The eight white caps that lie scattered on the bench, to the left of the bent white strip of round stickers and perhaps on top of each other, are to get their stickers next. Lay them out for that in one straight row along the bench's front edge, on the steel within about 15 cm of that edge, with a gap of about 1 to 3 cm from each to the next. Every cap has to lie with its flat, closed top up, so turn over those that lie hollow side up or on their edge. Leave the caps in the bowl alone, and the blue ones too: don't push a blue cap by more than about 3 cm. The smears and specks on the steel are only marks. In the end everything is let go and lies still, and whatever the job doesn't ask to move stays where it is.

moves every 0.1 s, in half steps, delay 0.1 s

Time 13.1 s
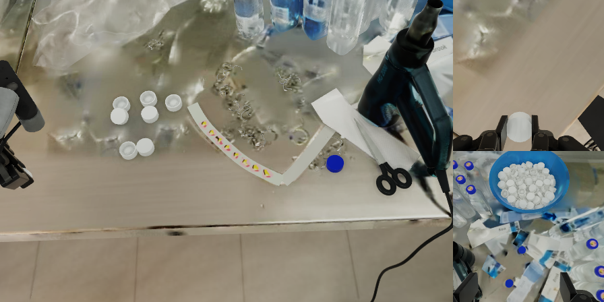C562 R609581347499588548600499503089e597538196 L399664326500600499559499420029e404511249

L463526490500514503490
L472532497500508503490
L483536503499502502490
L488532506
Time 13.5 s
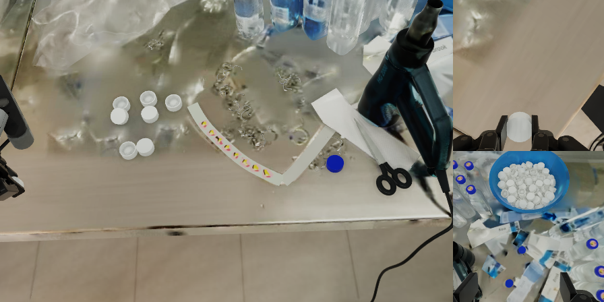C562 R609581347499588548600499503089e597538196 L395666324500600501555501416029e403511250

L490532507497498500490
L491530508
L492526511498496499490
L495526511498494499490
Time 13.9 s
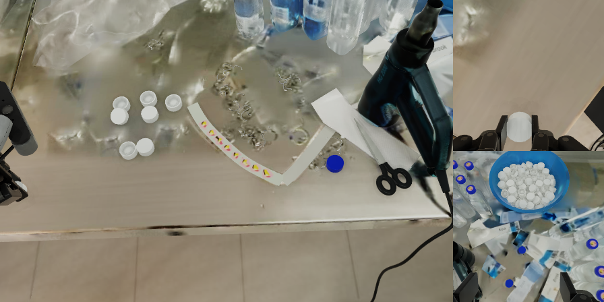C562 R609581347499588548600499503089e597538196 L395670324500600501555501416029e403511255

L498526513498490499490
L501526513498490499490
L501522513498490499490
L502518514497492500490
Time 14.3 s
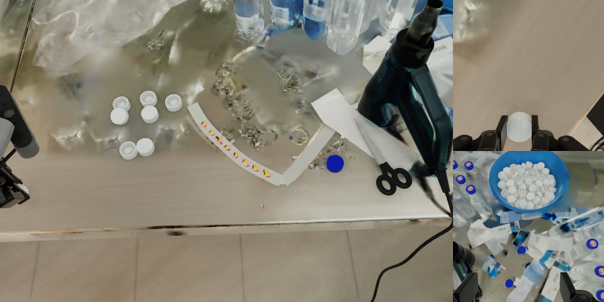C562 R609581347499588548600499503089e597538196 L395672323500600501556501417029e403512259

L502512514497494500490
L501510516497494500490
L503508517497494500490
L503508517497494500490
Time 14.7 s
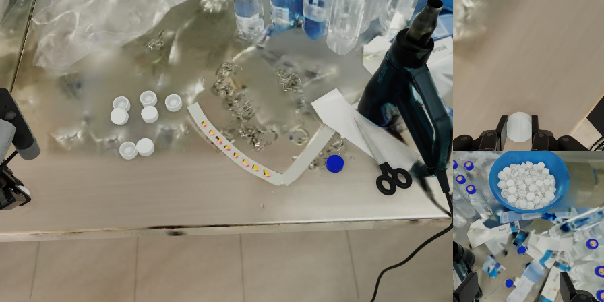C562 R609581347499588548600499503089e597538196 L395673323500600501557500418029e403512260

L503508517497494500490
L501508516497494500490
L501508516497494500490
L501508513
L500508510
L500508507
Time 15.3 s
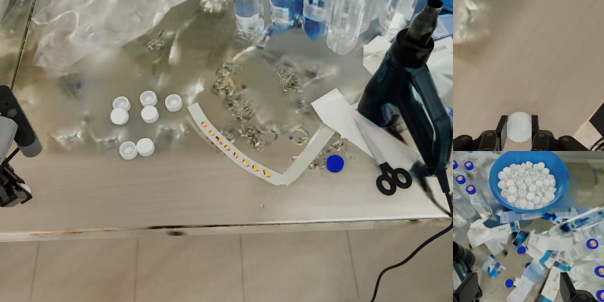C562 R609581347499588548600499503089e597538196 L395673324500600501557501418029e403512261

L500506507
L499504504
L499502504
L499502504
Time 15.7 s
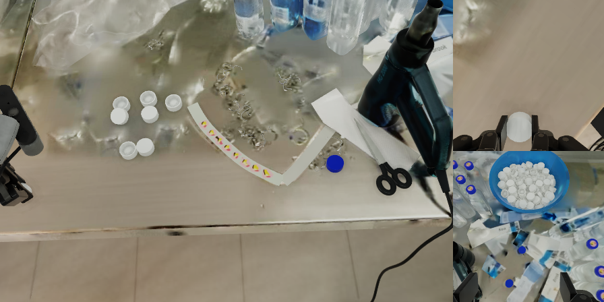C562 R609581347499588548600499503089e597538196 L395674325500600500558500418029e403512263

L499502504
L499502504
L499502504
L499502504
L500502503
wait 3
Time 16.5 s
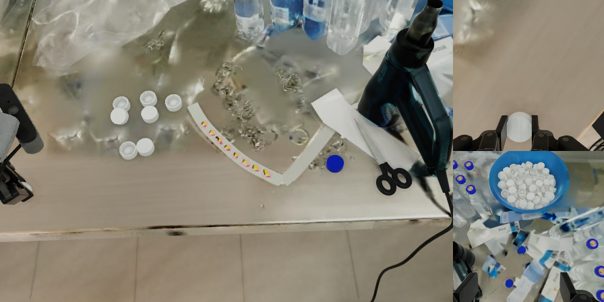C562 R609581347499588548600499503089e597538196 L395674325500600500559500419029e403512263

hold
hold
hold
L500500500500500500528
L500500500500500500528
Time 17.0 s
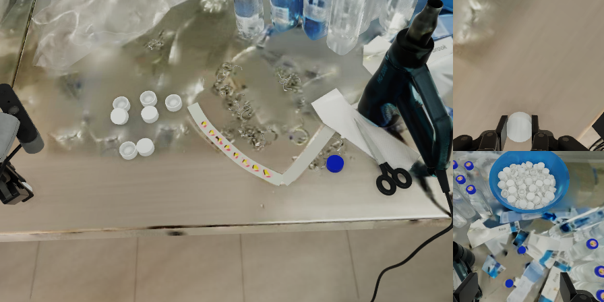C562 R609581347499588548600499503089e597538196 L395674325500600500559500419029e403512264

L500480500500500500528
L500460500500500500520
L511434505500504500509
L522408514503508500500
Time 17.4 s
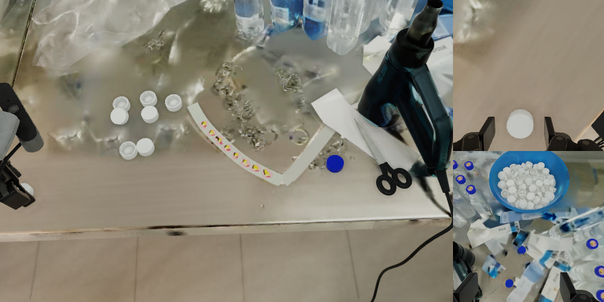C562 R609581347499588548600499503089e597538196 L395673325500600498559499419057e403512262

L549414528506510499500
L569430538507512500500
L584452542506512499500
L587472544503512500500
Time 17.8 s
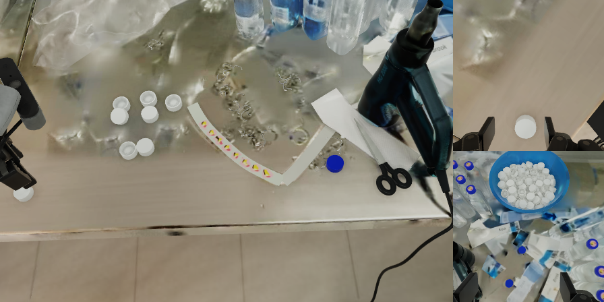C562 R609581347499588548600499503089e597538196 L401664331500600499556499417058e403511254

L585484547500510500500
L581492552499510502500
L554500537499508502500
L555506540499508502500
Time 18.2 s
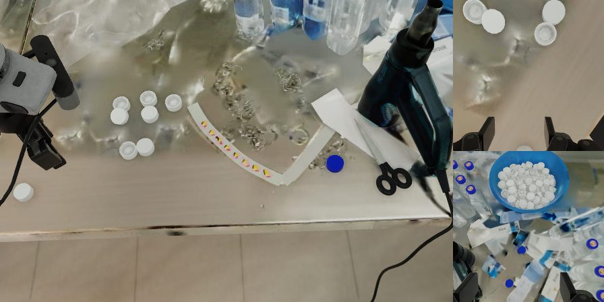C562 R609581347499588548600499503089e597538196 L414661337501600501551501414058e405511255

L558508543497508500500
L569504551497508500500
L555504540497506500500
L558504543499506502500
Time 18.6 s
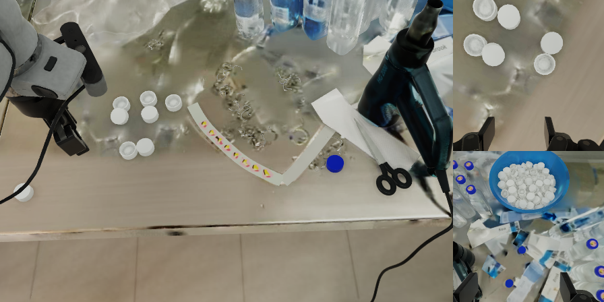C562 R609581347499588548600499503089e597538196 L423661343501600501548500412058e408512261

L561504545499506502500
L571502549499508502500
L554502537497506500500
L558506540497508500500
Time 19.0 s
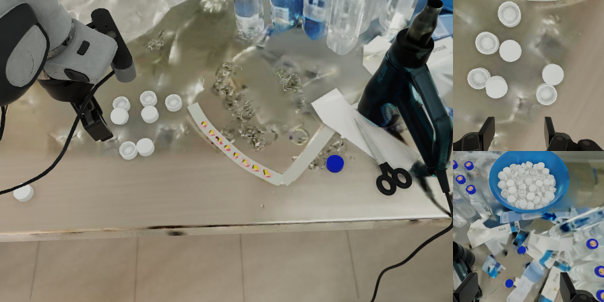C562 R609581347499588548600499503089e597538196 L432661350500600501545501410058e411513268

L561508545497508500500
L571510552499508502500
L579514558499508502500
L581520559499510502500
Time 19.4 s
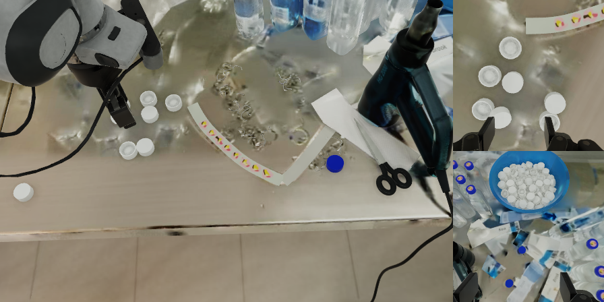C562 R609581347499588548600499503089e597538196 L442662356501600501541501409058e415515274

L578526560498510503500
L551522545498508503500
L544524538498506503500
L538524533499504504500
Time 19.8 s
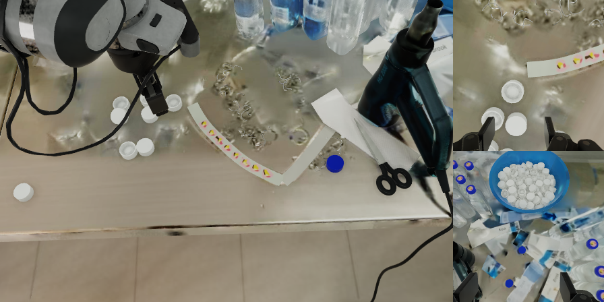C562 R609581347499588548600499503089e597538196 L454665363501600500538500407058e419519282

L535520530
L530516527501504506500
L516518519501504506500
L502522514502504504500
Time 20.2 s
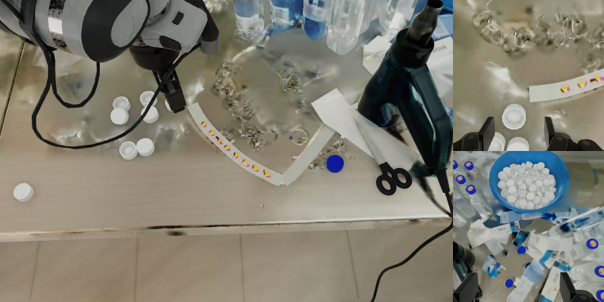C562 R609581347499588548600499503089e597538196 L460668366501600500537499407058e422522288

L493516510502504504500
L490516510502504504500
L491514513505504504500
L492512514505504504500
